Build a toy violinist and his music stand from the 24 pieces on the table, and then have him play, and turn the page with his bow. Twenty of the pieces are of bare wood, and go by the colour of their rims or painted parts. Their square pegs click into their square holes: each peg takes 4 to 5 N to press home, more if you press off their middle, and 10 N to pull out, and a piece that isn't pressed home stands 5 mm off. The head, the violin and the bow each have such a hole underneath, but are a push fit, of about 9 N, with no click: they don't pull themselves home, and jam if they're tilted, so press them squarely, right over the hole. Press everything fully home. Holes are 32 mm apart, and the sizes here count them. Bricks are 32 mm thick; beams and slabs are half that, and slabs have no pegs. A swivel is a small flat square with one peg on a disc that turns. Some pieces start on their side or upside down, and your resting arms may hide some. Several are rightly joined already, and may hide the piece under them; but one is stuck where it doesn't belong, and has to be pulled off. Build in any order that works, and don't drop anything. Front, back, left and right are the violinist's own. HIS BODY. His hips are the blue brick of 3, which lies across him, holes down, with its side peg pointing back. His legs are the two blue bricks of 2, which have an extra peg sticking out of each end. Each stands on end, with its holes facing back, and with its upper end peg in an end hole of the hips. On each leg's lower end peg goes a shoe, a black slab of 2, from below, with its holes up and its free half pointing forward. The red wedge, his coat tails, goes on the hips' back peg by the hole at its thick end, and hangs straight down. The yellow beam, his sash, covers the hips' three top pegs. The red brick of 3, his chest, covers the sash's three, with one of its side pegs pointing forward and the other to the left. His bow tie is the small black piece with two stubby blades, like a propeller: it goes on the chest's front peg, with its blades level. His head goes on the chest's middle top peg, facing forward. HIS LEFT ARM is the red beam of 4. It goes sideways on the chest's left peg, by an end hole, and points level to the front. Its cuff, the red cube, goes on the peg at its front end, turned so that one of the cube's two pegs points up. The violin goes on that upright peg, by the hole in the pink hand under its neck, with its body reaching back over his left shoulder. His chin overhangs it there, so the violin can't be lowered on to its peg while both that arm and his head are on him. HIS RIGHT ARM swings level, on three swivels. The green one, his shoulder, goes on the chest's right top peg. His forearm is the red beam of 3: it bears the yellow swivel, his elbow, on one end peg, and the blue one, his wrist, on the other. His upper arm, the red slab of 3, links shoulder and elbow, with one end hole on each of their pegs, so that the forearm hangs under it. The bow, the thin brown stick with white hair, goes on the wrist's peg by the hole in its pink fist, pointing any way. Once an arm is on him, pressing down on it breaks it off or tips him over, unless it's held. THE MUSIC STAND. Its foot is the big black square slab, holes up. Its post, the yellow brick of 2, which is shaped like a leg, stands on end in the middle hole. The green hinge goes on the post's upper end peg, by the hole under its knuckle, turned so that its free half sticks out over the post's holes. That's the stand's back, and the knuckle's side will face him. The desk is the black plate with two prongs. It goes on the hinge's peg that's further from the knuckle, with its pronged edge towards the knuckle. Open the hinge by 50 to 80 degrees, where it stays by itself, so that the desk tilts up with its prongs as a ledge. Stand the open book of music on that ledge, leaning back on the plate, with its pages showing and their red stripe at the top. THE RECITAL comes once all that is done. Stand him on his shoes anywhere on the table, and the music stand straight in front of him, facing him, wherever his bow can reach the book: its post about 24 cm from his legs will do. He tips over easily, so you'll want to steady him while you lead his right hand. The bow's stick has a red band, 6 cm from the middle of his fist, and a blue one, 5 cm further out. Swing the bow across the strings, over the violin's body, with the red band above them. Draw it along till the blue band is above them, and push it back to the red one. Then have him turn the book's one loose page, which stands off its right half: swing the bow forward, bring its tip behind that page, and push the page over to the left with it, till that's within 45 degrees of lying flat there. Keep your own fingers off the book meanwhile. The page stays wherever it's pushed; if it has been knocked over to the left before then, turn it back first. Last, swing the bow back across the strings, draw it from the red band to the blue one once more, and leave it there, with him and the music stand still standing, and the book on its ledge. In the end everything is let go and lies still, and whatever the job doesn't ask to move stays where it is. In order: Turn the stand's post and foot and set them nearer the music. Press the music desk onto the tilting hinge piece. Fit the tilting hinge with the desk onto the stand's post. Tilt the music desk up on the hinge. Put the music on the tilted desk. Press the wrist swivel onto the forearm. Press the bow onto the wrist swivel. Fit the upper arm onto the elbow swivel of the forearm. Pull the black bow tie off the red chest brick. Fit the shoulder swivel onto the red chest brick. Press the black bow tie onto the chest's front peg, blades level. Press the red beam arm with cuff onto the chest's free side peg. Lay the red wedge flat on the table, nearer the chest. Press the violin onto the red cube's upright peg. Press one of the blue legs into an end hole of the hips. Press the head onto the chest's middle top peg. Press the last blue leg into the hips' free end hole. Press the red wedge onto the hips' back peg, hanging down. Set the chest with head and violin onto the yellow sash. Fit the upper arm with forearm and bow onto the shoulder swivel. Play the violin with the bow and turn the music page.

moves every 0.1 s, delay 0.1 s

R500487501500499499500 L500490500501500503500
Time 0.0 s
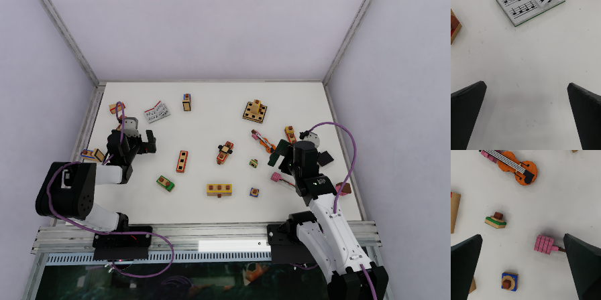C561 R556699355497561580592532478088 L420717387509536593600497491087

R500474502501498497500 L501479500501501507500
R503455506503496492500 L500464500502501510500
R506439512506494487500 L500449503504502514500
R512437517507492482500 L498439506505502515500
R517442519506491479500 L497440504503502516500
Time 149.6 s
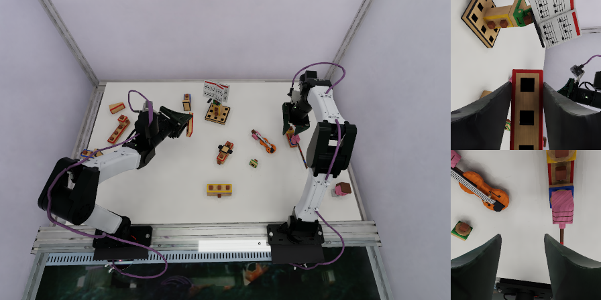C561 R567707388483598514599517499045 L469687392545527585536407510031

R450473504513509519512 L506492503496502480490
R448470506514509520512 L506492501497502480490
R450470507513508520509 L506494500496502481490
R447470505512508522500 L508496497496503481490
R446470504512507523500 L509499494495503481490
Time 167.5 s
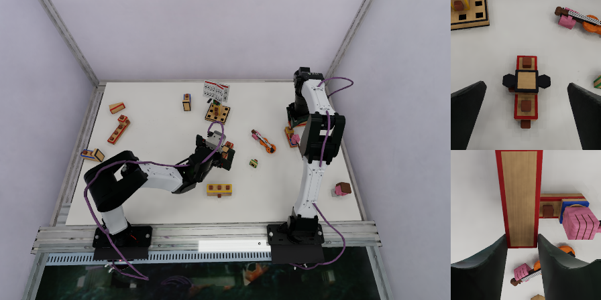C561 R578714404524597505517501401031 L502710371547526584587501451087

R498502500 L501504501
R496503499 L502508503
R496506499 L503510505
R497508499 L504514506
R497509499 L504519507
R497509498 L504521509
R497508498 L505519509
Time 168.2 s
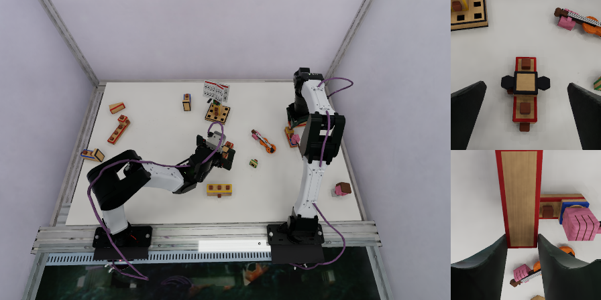C561 R578715404524597504517500401031 L502712372547526584587500451087

R497508498 L506516510
R497508498 L508513510
R497507498 L509511511
R497506498 L509507511
R497506497 L508507511
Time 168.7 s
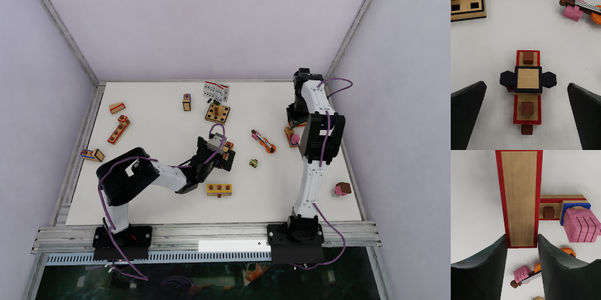C561 R578716404524597505517501401031 L503717374547527584587501451087

R497505497 L508508510
R498503499 L508509509
L507508508
R500498501 L506506507
L505503507
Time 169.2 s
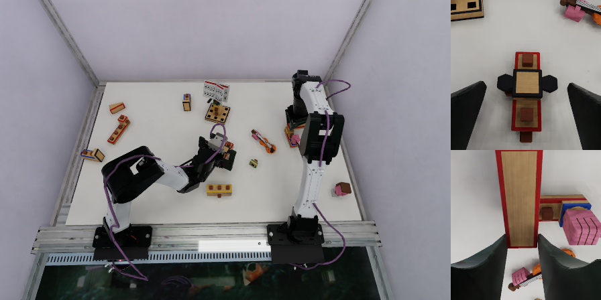C561 R577718403524597504517499401031 L504719375547527584587500451087

L505503507
L505504506
L504504505
L502504502
hold
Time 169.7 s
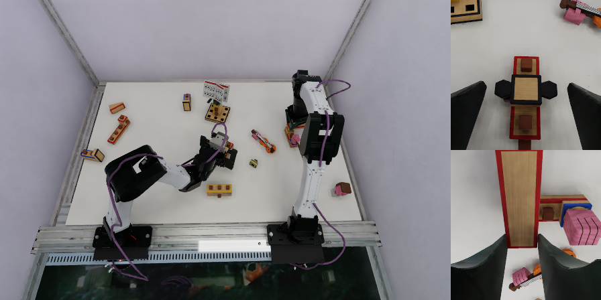C561 R577718403524597504517500401031 L505720376547526584587500451087

hold
hold
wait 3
R501502500 L500501501
R502503500 L501503502
R502503500 L501503502
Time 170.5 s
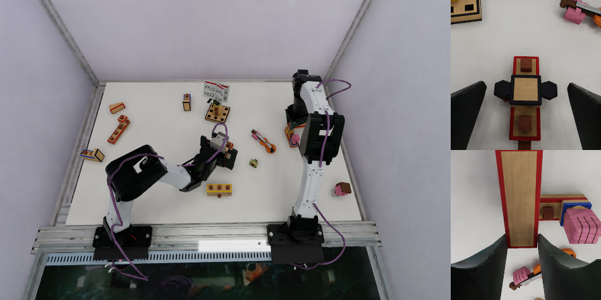C561 R577717403524597504517500401031 L505720377547526584587501451087

R501503500 L501502502
R501503501 L500500500500500500460
R501503501 L500499500500500500460
R501503501 L500499500500500500460
R500504501 L500499500500500500460
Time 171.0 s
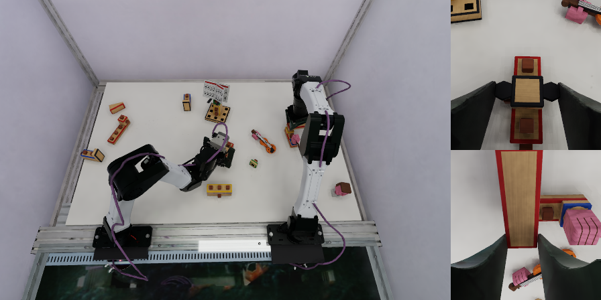C561 R577718403524597504517500401031 L505721377547527584587501451063

R500505500 L500499500500500500460
R500505500 L500499500500500500460
R500505500
R500505501
R500506501
